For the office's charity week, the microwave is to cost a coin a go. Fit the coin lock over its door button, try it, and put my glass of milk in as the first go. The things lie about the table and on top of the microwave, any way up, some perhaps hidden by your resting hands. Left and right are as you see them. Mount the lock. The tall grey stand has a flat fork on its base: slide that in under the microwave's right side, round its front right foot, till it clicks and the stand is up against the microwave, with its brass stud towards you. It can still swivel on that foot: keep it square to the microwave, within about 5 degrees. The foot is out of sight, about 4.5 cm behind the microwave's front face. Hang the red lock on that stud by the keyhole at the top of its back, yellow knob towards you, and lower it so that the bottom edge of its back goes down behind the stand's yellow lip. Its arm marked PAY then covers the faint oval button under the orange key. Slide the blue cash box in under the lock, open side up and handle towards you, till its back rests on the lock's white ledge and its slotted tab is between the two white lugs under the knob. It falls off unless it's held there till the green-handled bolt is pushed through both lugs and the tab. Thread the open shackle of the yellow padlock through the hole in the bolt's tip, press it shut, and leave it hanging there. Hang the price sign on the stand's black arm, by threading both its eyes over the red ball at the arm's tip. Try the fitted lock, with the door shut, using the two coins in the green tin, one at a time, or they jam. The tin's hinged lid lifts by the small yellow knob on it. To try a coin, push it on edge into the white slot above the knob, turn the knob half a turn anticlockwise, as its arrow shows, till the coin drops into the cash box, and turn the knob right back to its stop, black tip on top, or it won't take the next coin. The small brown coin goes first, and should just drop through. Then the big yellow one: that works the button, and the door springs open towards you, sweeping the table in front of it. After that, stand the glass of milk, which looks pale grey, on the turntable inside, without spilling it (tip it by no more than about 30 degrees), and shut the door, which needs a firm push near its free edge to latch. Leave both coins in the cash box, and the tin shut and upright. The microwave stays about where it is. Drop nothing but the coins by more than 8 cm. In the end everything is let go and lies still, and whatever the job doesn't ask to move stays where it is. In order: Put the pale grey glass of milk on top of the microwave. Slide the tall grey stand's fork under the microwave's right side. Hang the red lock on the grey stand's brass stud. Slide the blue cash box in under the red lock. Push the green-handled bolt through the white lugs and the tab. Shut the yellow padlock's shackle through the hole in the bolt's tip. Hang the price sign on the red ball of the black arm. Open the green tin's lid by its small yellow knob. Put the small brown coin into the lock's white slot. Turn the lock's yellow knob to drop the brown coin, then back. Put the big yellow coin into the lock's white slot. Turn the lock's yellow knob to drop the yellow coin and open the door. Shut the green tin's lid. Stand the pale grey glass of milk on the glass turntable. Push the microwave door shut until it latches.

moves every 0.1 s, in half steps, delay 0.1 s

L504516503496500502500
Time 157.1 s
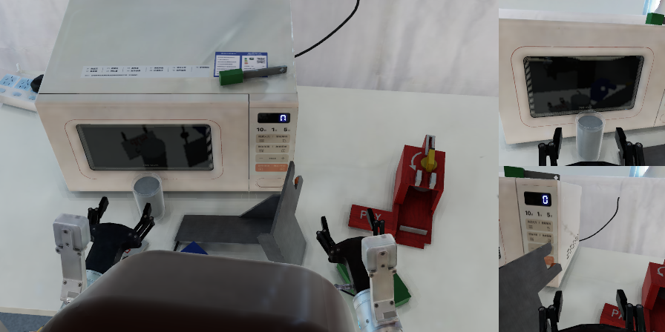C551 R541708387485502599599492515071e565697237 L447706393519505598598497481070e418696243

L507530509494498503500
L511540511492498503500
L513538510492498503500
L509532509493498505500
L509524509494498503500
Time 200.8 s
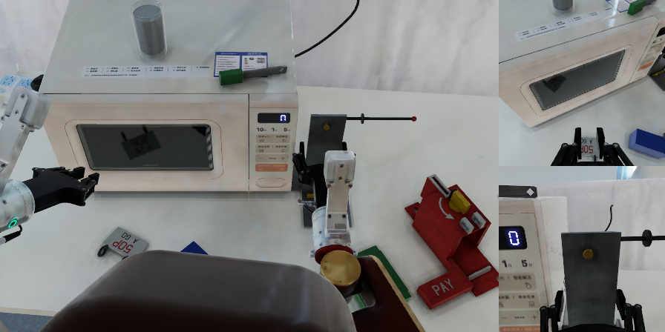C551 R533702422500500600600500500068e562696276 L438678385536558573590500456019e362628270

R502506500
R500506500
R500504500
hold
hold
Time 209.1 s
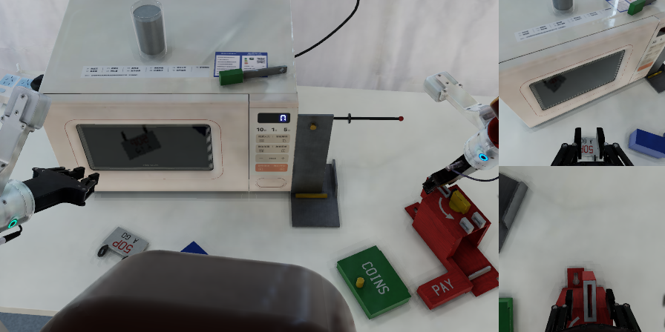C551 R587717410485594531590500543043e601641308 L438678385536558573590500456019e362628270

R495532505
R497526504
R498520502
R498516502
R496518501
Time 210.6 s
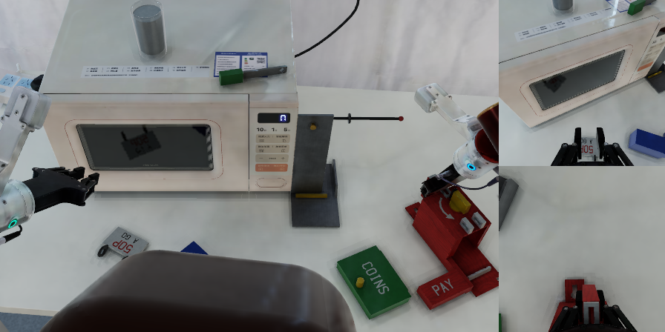C551 R586725412486594531590500543018e596643311 L438678385536558573590500456019e362628270

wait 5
R500478500
R500456500
R501438506
R501438506
R502460504
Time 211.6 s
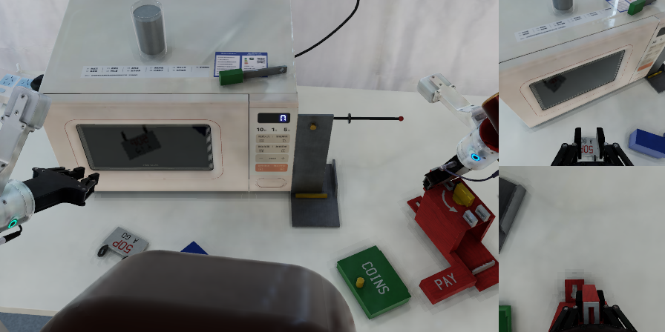C551 R585719411485594530590500543018e598641311 L438678385536558573590500456019e362628270

R502484504
hold
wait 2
R490478497510502503490
R477458495519504504490
R462438489527506509490
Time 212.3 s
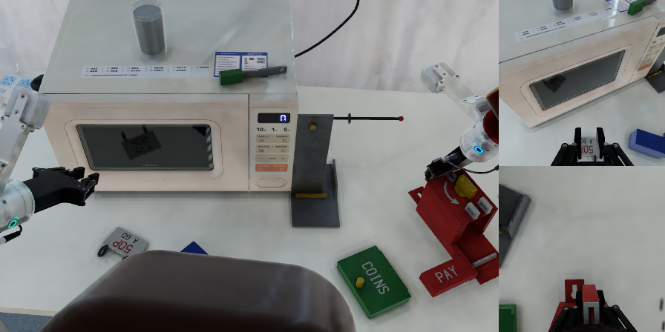C551 R584712412486592535591498542018e602640307 L438678385536558573590500456019e362628270

R452428486534506510490
R449424480537506509490
R451428478537506509490e539530428
R449436478537506509490e534520435
R457440479535508506490
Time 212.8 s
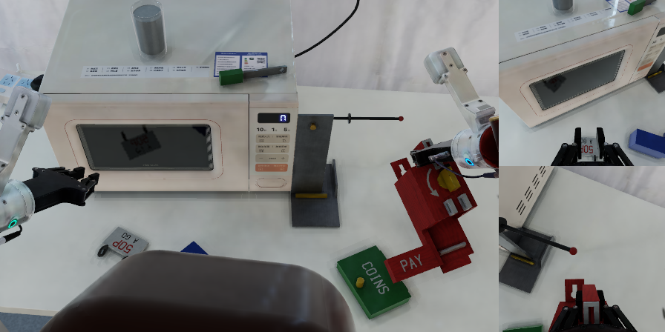C551 R573692410482575564594493534018e613649290 L438678385536558573590500456019e362628270

R451448480535508508490
R449454480537508509490
R451466478535506510490
R451470478533506508490
R451478478535508508490
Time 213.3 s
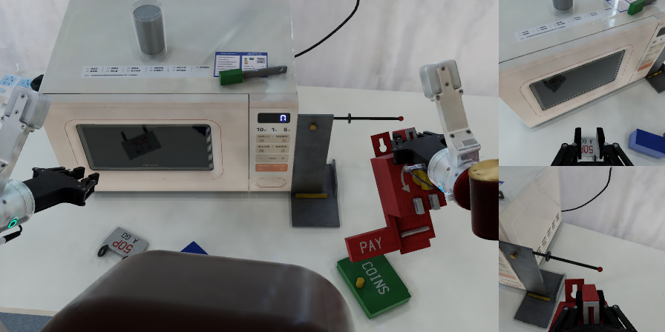C551 R561678407484548586597490523018e617655278 L438678385536558573590500456019e362628270

R447482479535508510490
R447498477534506510490
R445502479534506510490
R447512479532506510490
R445516479532506510490
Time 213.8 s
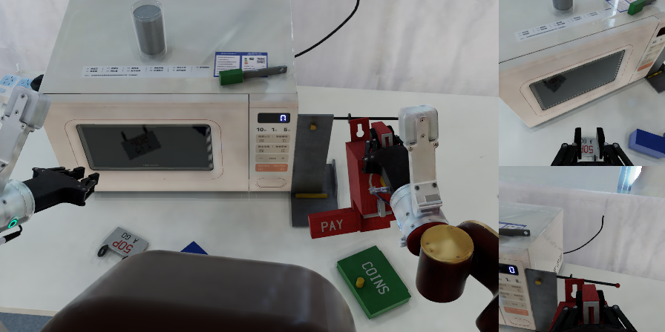C551 R550672403489514598599491512018e613664274 L438678385536558573590500456019e362628270

R449526480534508510490
R447532481534508510490
R447540481532508510490
R452536484532508510490
R468530490517504506490
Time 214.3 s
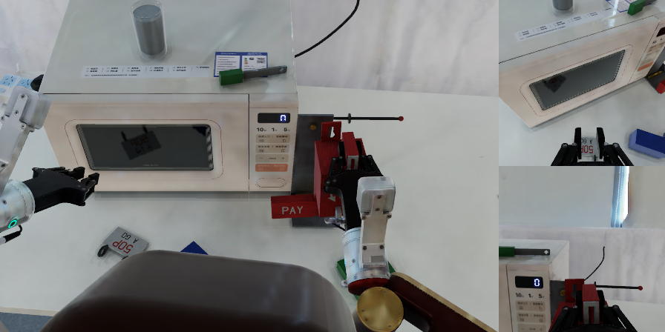C551 R538675398497480598600496502018e601679274 L438678385536558573590500456019e362628270

R476526503513504504490
R481512508519506506490
R479516509513502504490
R492508513
R498500518
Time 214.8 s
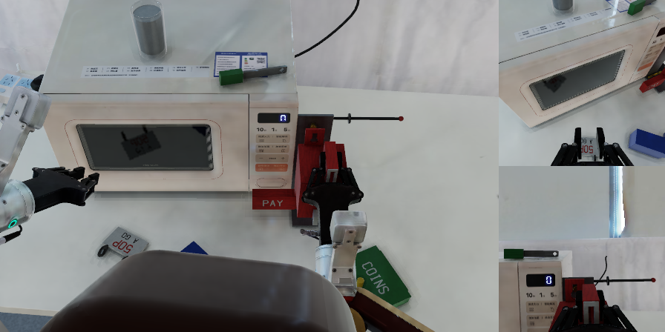C551 R532681399501468595600500499018e590686277 L438678385536558573590500456019e362628270

R498496518
R500494516
R502494516e486506504
R500496516e486506504
R502500514
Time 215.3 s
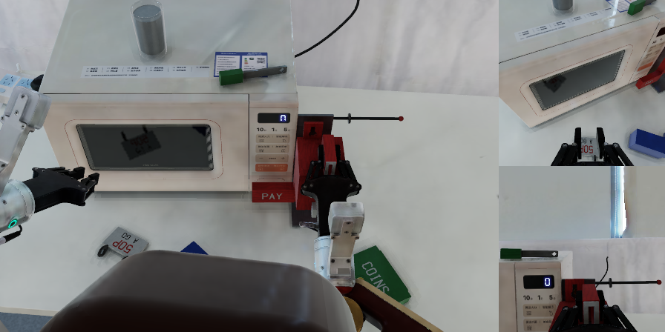C551 R532681403500467595600499500018e588686279 L438678385536558573590500456019e362628270

R501498508
R501492504
R500494502
R500494500
R500494500
R500494500
R500494500
R500494500
R500494500
R500496500
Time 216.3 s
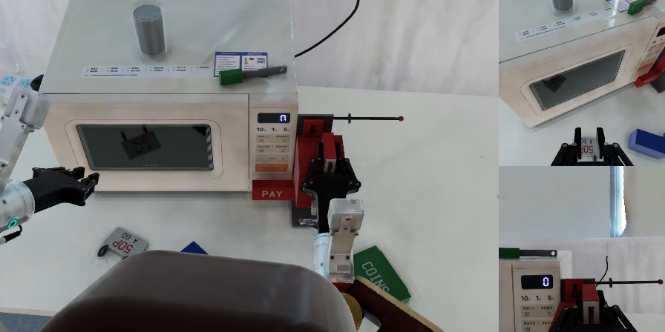C551 R532681404501467595600500499018e587687280 L438678385536558573590500456019e362628270

hold
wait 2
R501500506
R503500510
R503502512
R501502510
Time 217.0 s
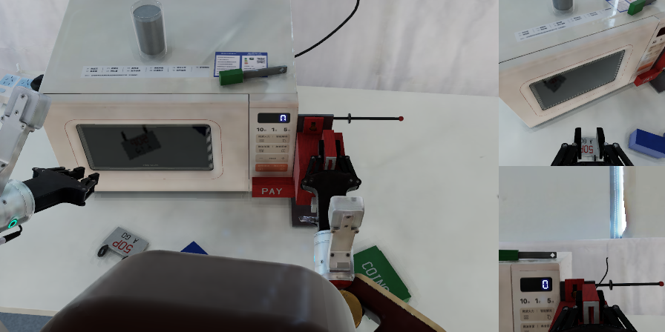C551 R532681405501467594600500499018e586687280 L438678385536558573590500456019e362628270

R499502510
R500502512
R501502508
hold
R500508500
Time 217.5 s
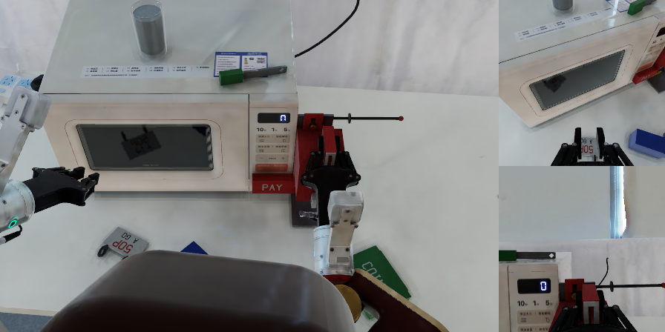C551 R532681407501467594600500499018e585687281 L438678385536558573590500456019e362628270

R500514500
R500516500
R500520500
R498522498
R498522498
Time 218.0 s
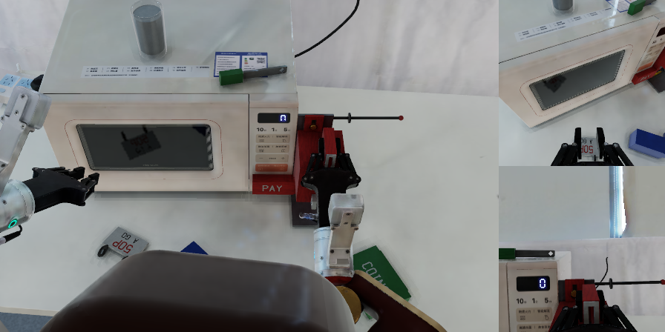C551 R533682408501466594600500499018e585687282 L438678385536558573590500456019e362628270

R498516498
R498510498
R498508498
R498508498
R500508498
R500506498
R500506500
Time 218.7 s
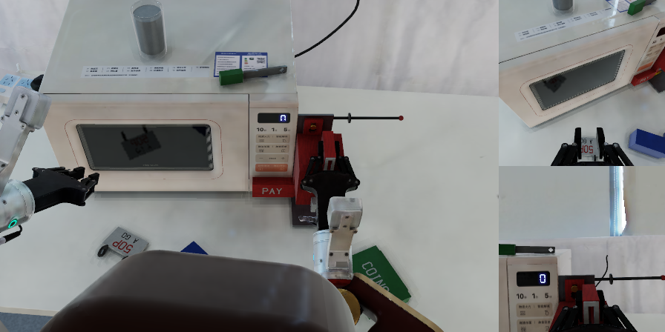C551 R532684407501467594600500499018e584687281 L438678385536558573590500456019e362628270

hold
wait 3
R500502500498500500517
R500502500498500500517
R500500500500500500515
R500500500500500500505
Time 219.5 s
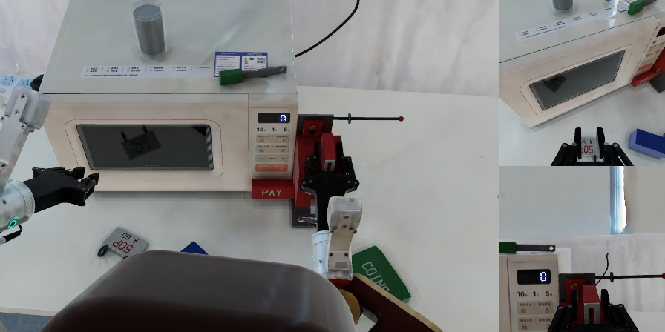C551 R532685407501467595600500499032e584687281 L438678385536558573590500456019e362628270

hold
hold
hold
R501504474 L508506499501508504516
R499506448 L514510496499516510516
R497514430494498503500 L517518494498522514536
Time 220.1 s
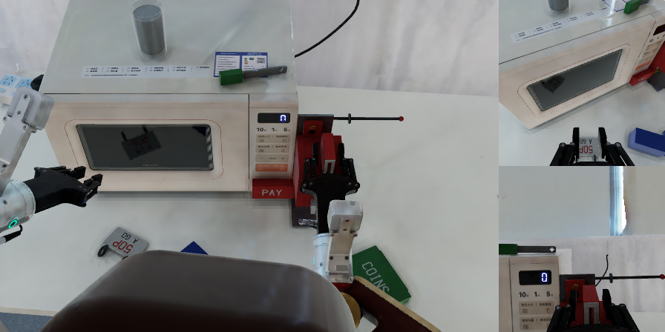C551 R532684406501467594600500499034e585687280 L439678385537558573589501454024e362628270

R495514426489494505500 L522516495498526516528
R497510446490494503500 L514510500498518512517
R494506470483492506500 L516508500498520512511
R492504483473488509500 L522514495498528518508
R486494482471484512500 L526516497499530520505
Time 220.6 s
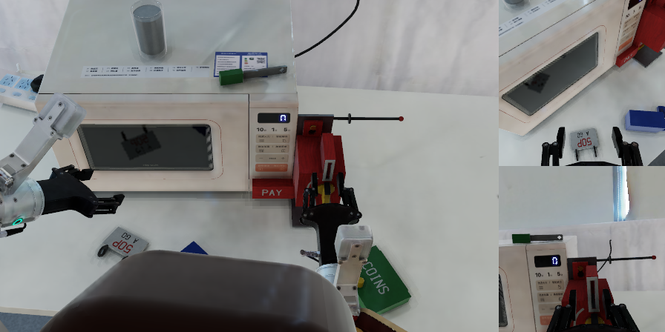C551 R530687392496479598600505505034e594686271 L444683383544566561575511435064e363629276

R490494483471486512500e533480478 L526516497498530518500
R488492483471486512500e530480480 L526516495498530518500
R490494483471484512500 L524520495497530521500
R488492483471484512500 L526522495497530521500
R490490485471486510500 L526520495496530519500
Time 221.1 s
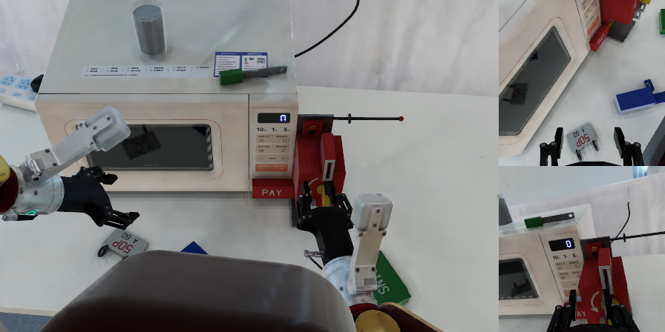C551 R527688388484504599597518515034e602681267 L451687381547574548553520418067e365629285

R488484487473486511500 L523522493496530519500
R491484489473486511500 L524520495499530520500
R491488489473486511500 L526520495499532520500
R491486489475486511500 L528520494496532519500
R491488489473486509500 L526520495496530519500e528502549
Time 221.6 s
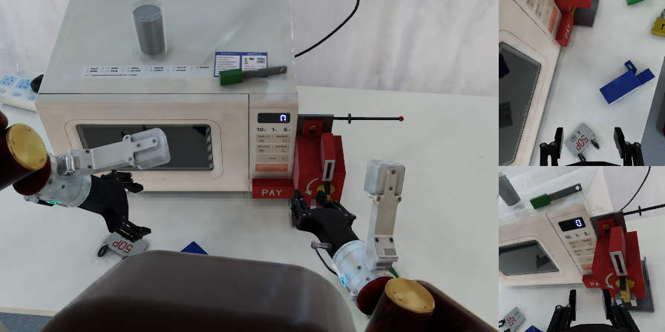C551 R522689383467531589591535521034e608674268 L458693379544584531520525405067e371628298

R493488491473486509500 L524520495499530520500e530502549
R493486493473486509500 L528520494496532519500
R493488493473486511500 L528520494497532521500
R496488497473488511500e497496521 L524520497499530520500
R495490495473488509500e493498525 L523520493499530520500
